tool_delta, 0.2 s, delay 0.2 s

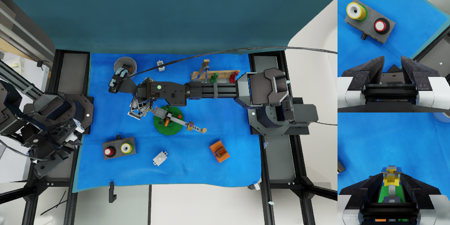R -108 626 194, -33 93 14, 39 0 92, 28. L -308 566 11, 23 94 -25, -75 1 -66, 28. Camera 772, 2 97 23, 100 -2 0

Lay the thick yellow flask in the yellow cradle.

R497505464501500498501 L513483492494513506501
